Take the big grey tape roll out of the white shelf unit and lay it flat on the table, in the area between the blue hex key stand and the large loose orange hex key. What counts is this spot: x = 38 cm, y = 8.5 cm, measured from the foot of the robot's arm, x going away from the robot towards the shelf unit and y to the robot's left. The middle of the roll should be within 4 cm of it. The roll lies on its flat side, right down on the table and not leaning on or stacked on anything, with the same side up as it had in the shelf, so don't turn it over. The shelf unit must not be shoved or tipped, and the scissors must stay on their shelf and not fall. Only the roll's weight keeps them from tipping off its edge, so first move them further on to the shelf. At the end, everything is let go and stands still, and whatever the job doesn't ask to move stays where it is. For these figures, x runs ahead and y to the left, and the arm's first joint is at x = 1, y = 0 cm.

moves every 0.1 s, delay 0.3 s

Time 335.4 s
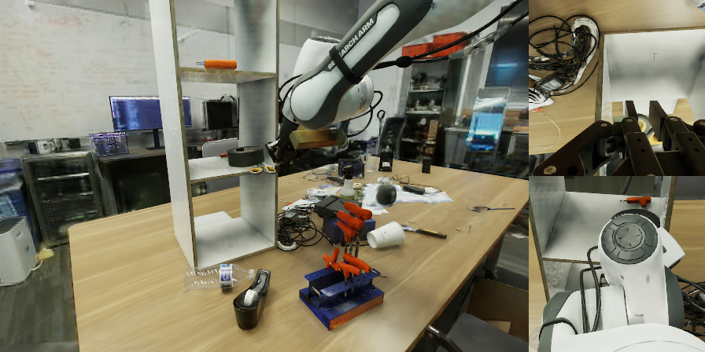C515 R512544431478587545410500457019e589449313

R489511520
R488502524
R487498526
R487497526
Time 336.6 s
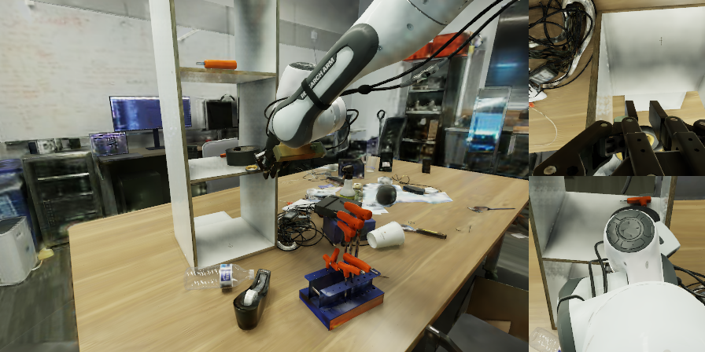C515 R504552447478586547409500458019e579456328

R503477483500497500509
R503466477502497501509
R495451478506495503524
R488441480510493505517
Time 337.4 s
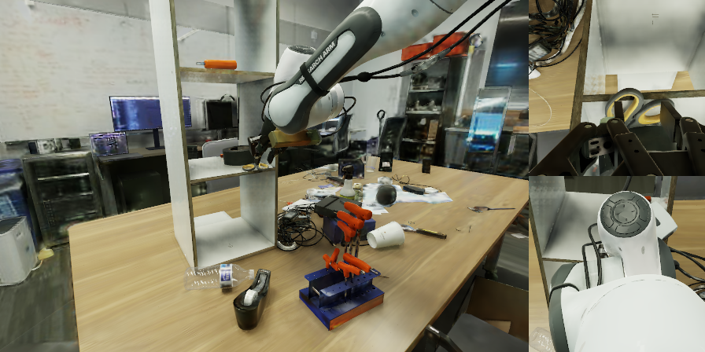C515 R500541447474582551410499455040e581454325

R474495516506499504506
R479499517505500502500
R482500516504500502500
R485498514504500501500
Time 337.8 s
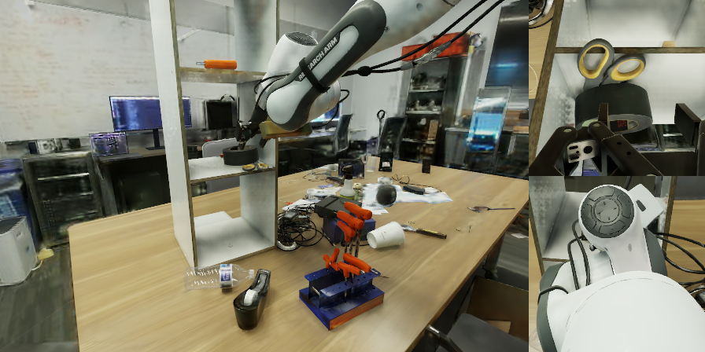C515 R489529448465573559413499450066e580454324

R487497512503500501500
R489497511503500501500
R490497509
R492497507
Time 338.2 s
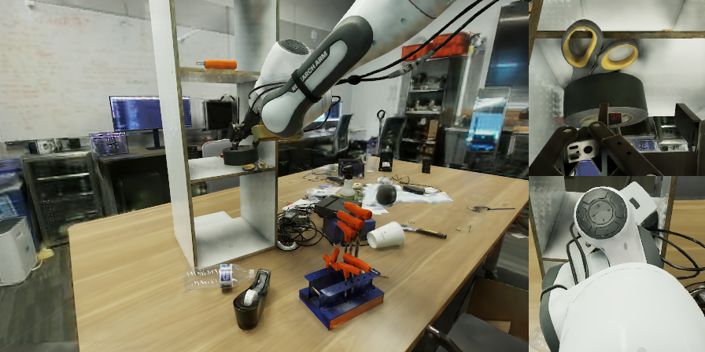C515 R484530452464570562413499450066e577456328

R492497507502501500504
R492497507503501500500
R494497506
R496498505
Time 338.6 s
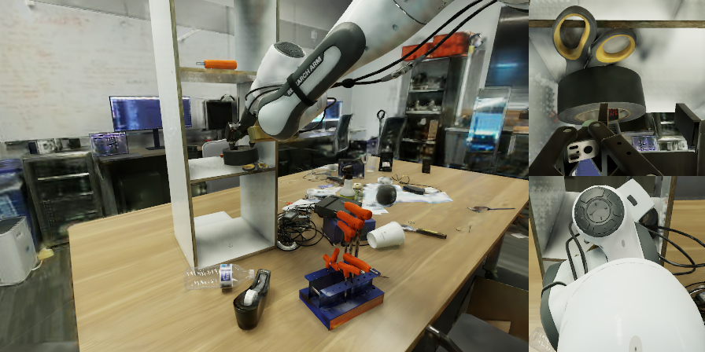C515 R482530454463569563414499450066e575458330

R498498503
R499497503
R499497502
R499497501
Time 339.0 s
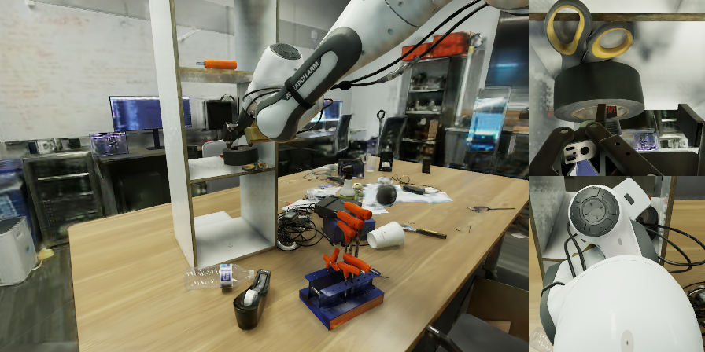C515 R480530455463568564413499450070e574459330

R500497501
R500498501
R500498501
R500498501
R500498501
R500498501
R500498501
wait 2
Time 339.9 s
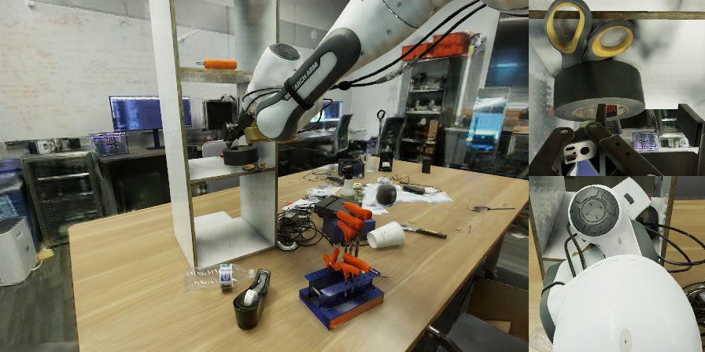C515 R480530455463567564413500450070e573459330

hold
hold
R495500508
R490501515
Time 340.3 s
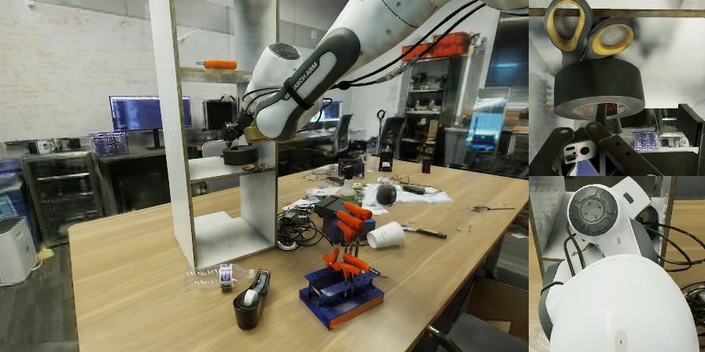C515 R480529456463567564413500450070e573459330

R482503526501500499500
R477506536501500498500
R481507531
R480510534500500497494
R479512535499499497494
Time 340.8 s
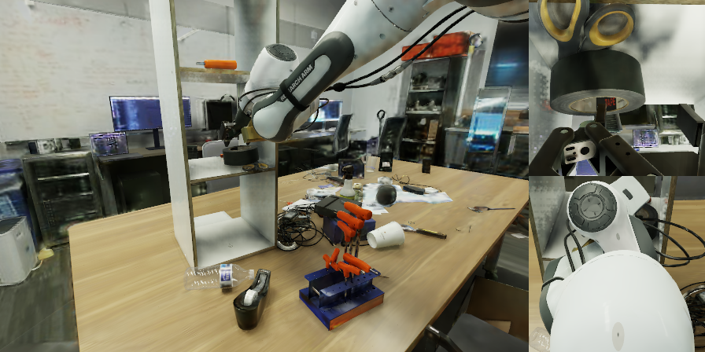C515 R477529459463566565413501450070e571461333

R481517533499499497493
R482521530
R486525524
R489526519
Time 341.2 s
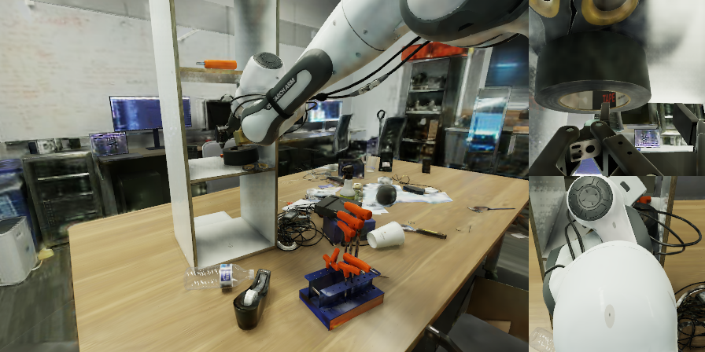C515 R472531468465566567413504451063e565468339

R493521514
R495515510
R497507506498500500460
R499503503498500500460
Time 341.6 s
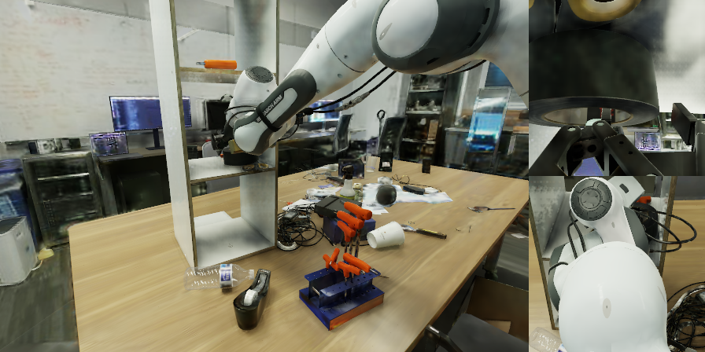C515 R468539474466566567413505451061e561475345

R500503501498500500460
R501504500497500500460
R502505500497500500461
R502506500497500500464
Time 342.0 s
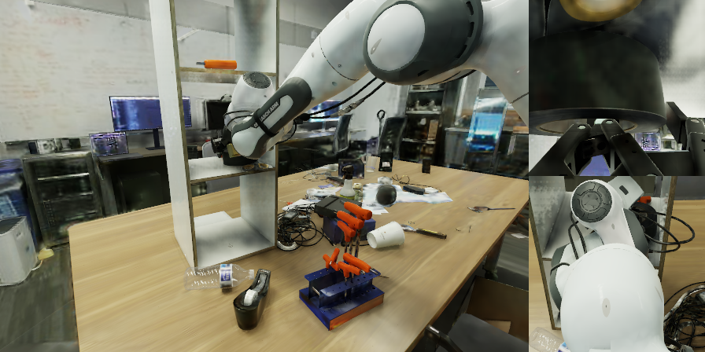C515 R466540476466565567413505450044e559477347

R502506500497500500464
R502506500497500500464
R502506500497500500490
R502506500497500500490
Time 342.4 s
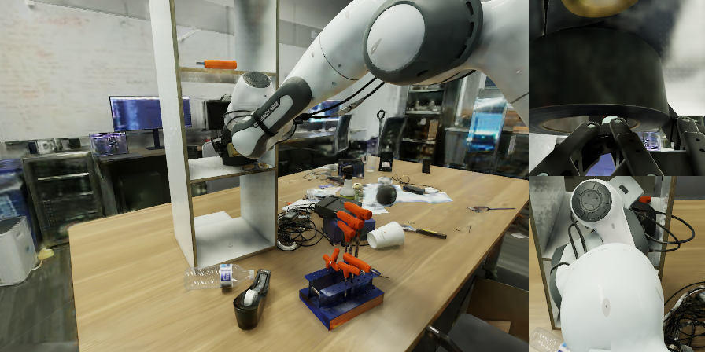C515 R466540476465565567413505450036e559477347

R502506500
R502506500
R502500497
R502493494497500501490
R502487491497500502490
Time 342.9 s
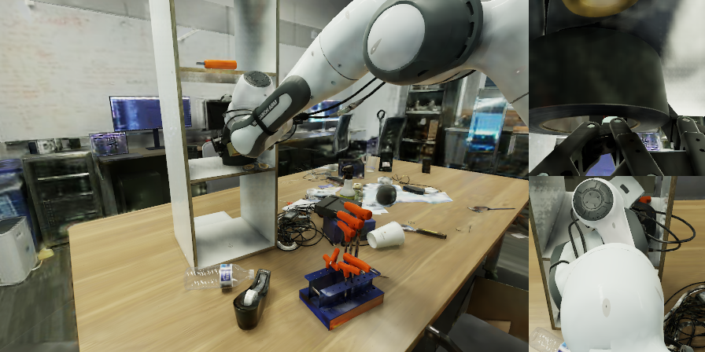C515 R466540476465566567413505450036e559477347

R502480488497500503490
R502479487498500503490
R502478486
R503481487
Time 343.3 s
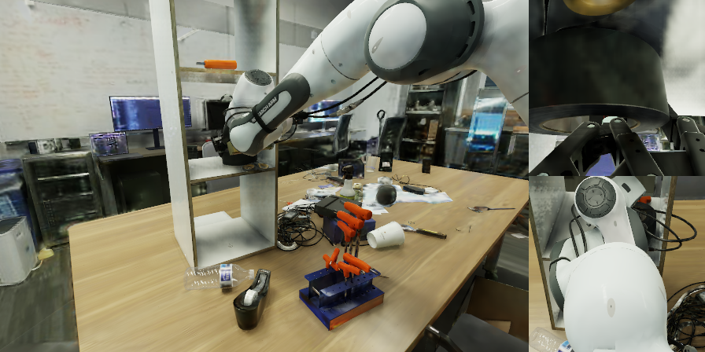C515 R466539476464567565413503450036e560477347

R505482489
R506483490
R506483490
R506483490
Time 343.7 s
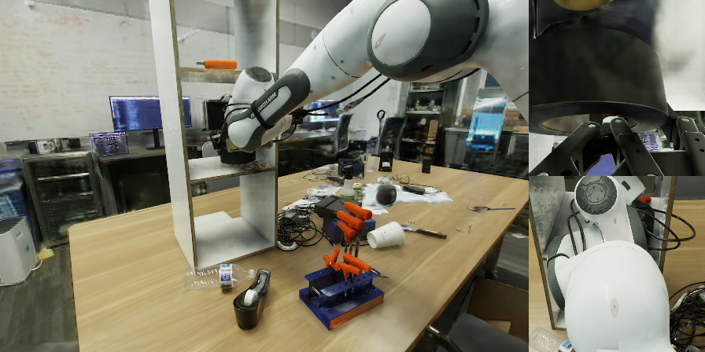C515 R465538475463567564413500450036e561477347

R506484490
R506484490
R506483490
R506483490
R506483490
R507478489
R507473488
R511472480
R515473472
R521478461
R525481452
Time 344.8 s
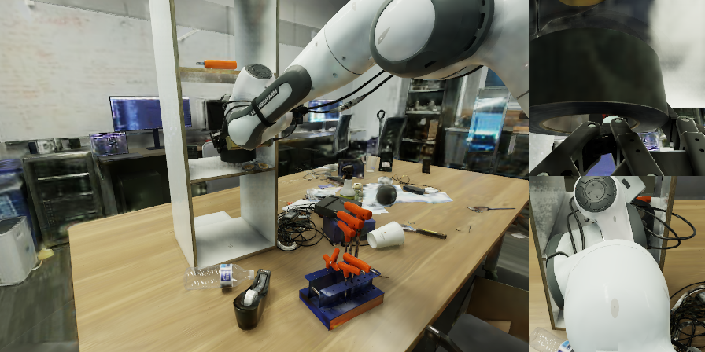C515 R466536474463567564413499450035e561475346

R525482453501500500490
R528484450501502500490
R531485449502503501490
R533486447502504501490
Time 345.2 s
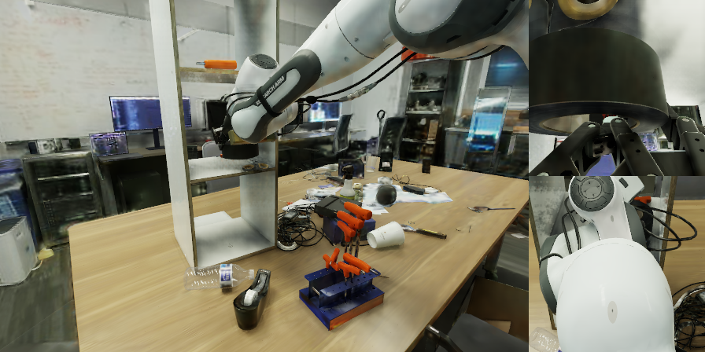C515 R468533468463568563413499450035e564470341

R526487458502503502490
R527487457501503502490
R527487456502503502490
R529487452502504502490
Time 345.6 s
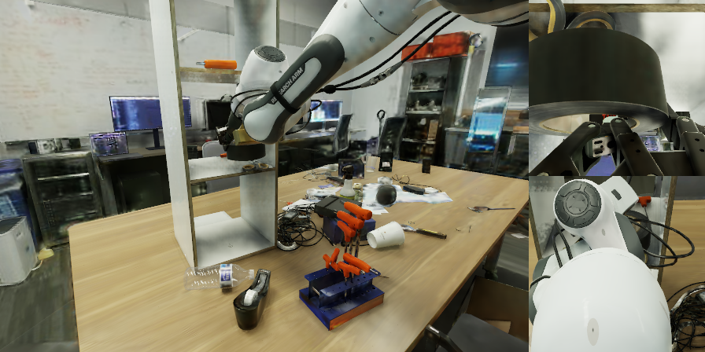C515 R475531455466569564412501452035e569461331

R524487459502503503490
R524487457501503503490
R526488455501503503490
R528489452501504502490
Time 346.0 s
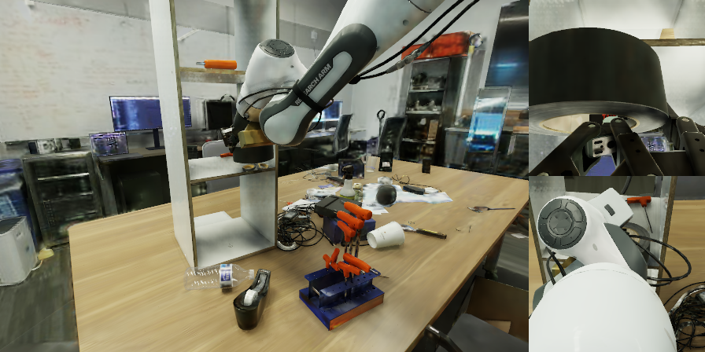C515 R481531444469568566410502455035e574455323

R525489459501503502490
R526491458501505502490
R527494457501506502490
R528498453501508502490
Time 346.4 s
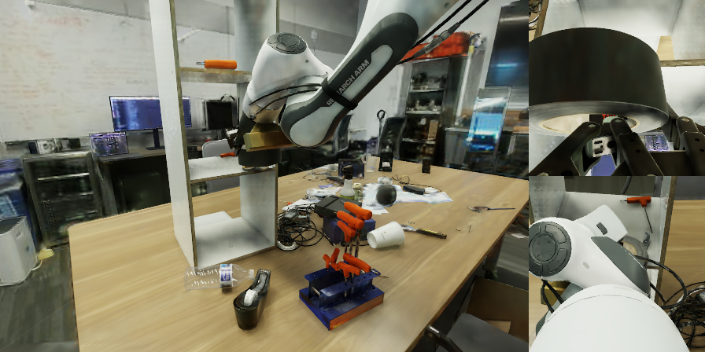C515 R485531435470568567409501458035e580452317

R523496461501506502490
R521501461501508502490
R521506462502509502490
R522512460502512502490
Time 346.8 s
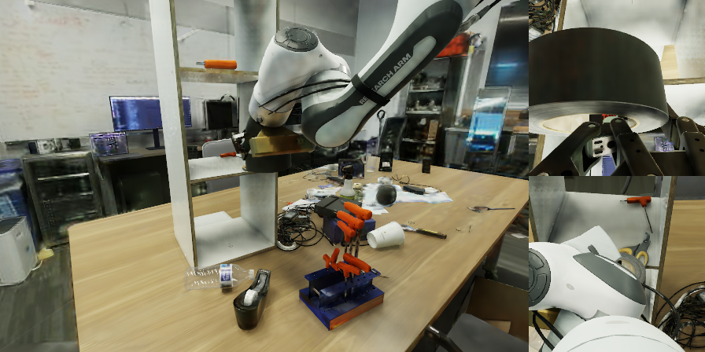C515 R492533423474568568407501463035e589449311

R517508467502509502490
R517510469503510502490
R517513471503512502490
R518518469504514502490
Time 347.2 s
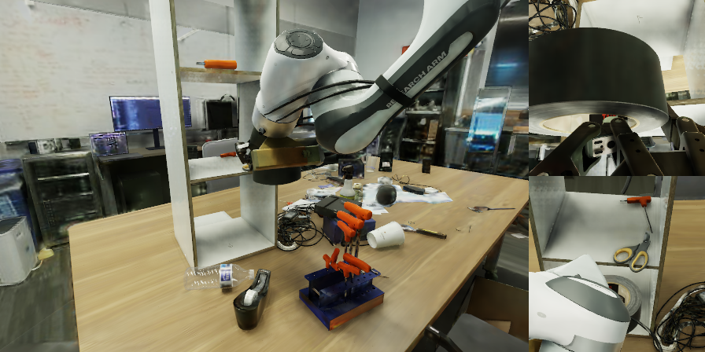C515 R496537414480569570404501471035e594448307

R513513474503511502490
R512514474504511503490
R513515475504512503490
R515519473504513503490
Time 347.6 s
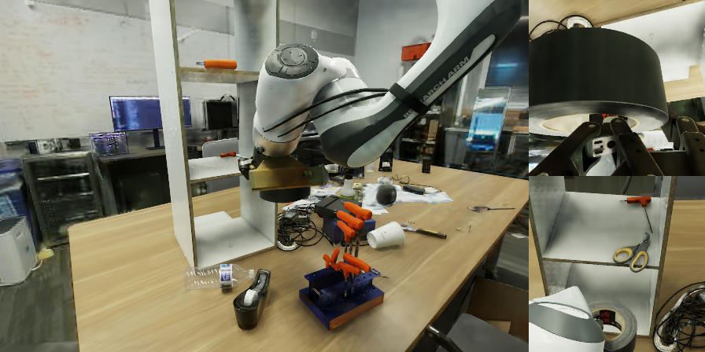C515 R501546404490570571401502485035e595447304

R511514478504510502490
R511516477504511502490
R511518477504512502490
R511524473503514502490
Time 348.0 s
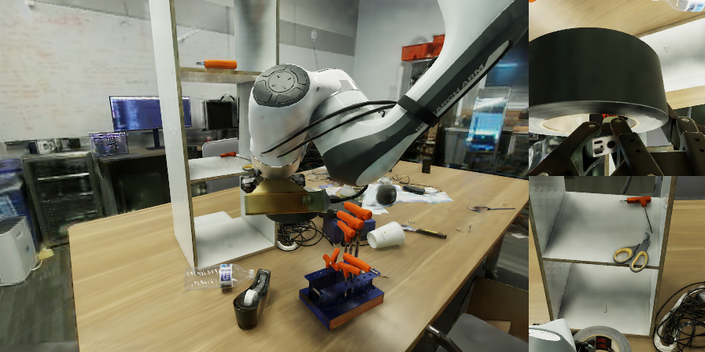C515 R506554396499569572400502497035e594447303

R507520478502511502490
R507522477502512502490
R508523476502513502490
R511527473502515502490
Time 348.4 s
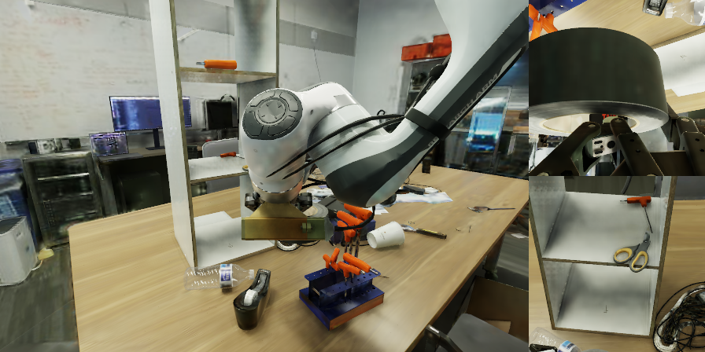C515 R509560389507568573400502507035e593447303

R507522478502512502490
R507524478502512502490
R507526479502512502490
R509530476502513502490
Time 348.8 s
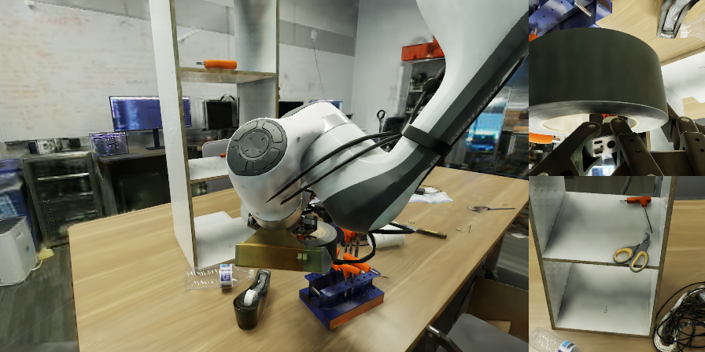C515 R513570381517568571402502521035e587448303

R505523482503510502490
R504526483503509501490
R504529485503509501490
R504534485503510502490
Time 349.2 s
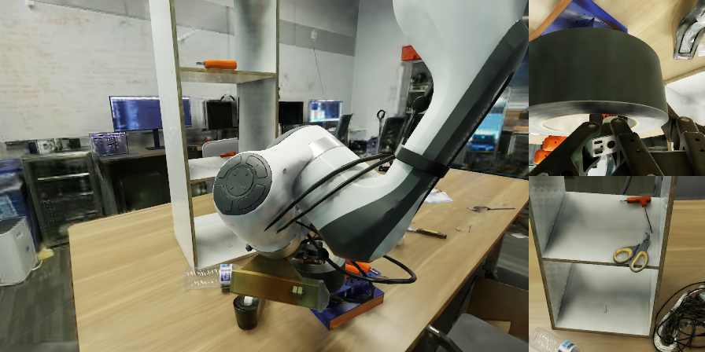C515 R517579374525568569405502532035e581449305

R503539486503509502490
R501542488503507501490
R498541491502506501490
R495543494502504502490
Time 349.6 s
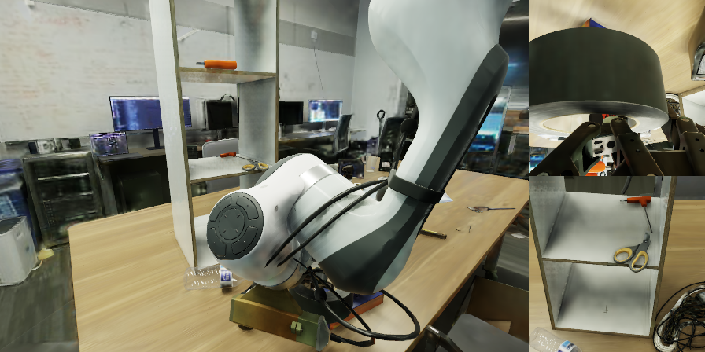C515 R520589368531568567408502540035e573452306

R493542497502503502490
R491538500502501503490
R489533502503500503490
R489528504503499503490
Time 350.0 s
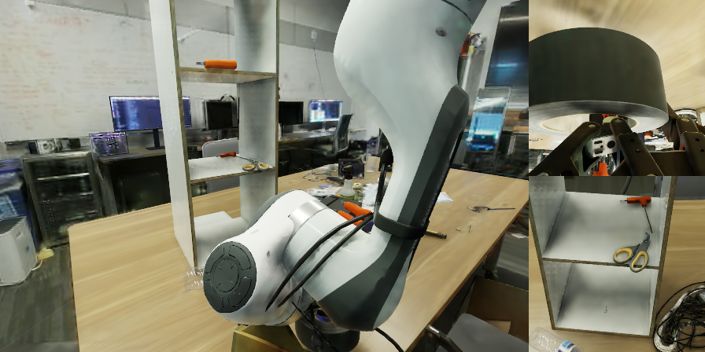C515 R523601364536567565411503546035e563457309

R488522505503498503490
R488514505502498504490
R488511506502498504490
R489509506502498504490e490506493
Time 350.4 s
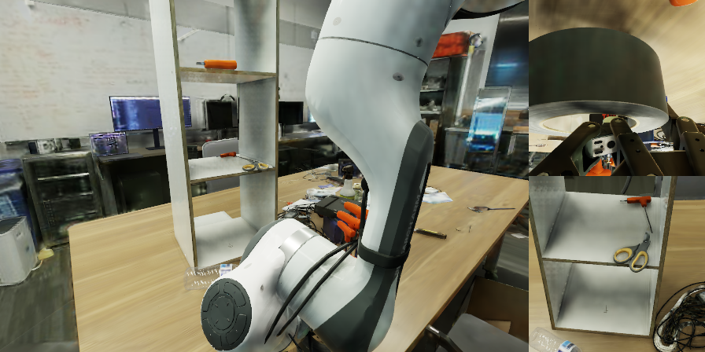C515 R524611362538567564412504548035e555462312

R490508506502498504490e489506492
R490508506502497504490
R491508505502498503490
R491508506502498503490
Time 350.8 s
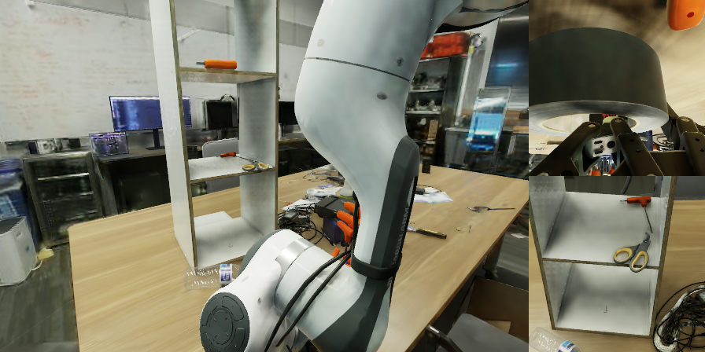C515 R523615362538567564412504548035e551465313

R491507507502498503490
R491505507502498504490
R491503507502498504490e495503493
R491501506502498504490e496502492
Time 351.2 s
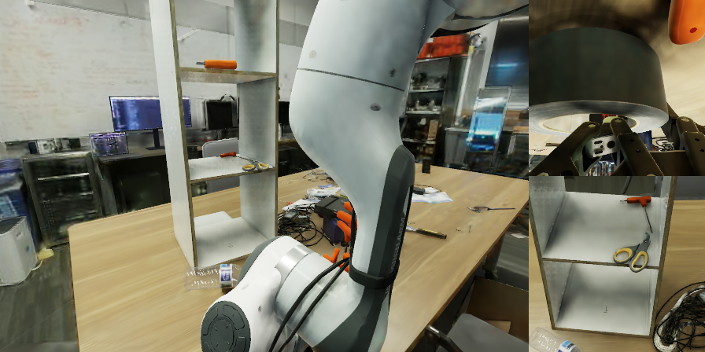C515 R523618362538567564412504548035e549466312

R491501505502498503490
R492501504502498503490
R493501504502499503490
R493501504501499503490
